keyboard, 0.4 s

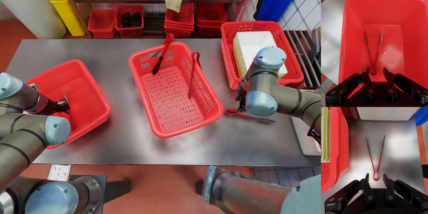R 360 654 312, 16 99 -1, -7 0 -100, 50. L -461 645 261, -9 99 14, 82 0 57, 50. Camera 749, -1 91 42, 100 1 0

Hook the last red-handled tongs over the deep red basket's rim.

R> d4 f15 s2 q1 l1 x1 L> a4 f17 s1 e1
